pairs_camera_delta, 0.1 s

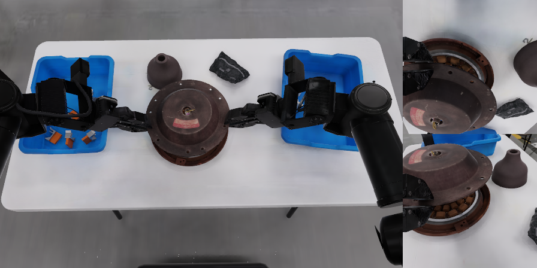R 78 -37 811, -68 14 72, 71 40 59, 9. L -151 -25 813, 62 16 77, 75 -40 -52, 10. Camera 864, 0 -38 -93

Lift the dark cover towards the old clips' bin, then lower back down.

R: position x=-16 y=-8 z=-34 rotation rx=+0.0 ry=-2.1 rz=-0.3 grip=-6 | L: position x=+16 y=-16 z=-35 rotation rx=+0.6 ry=+2.2 rz=+0.2 grip=-4
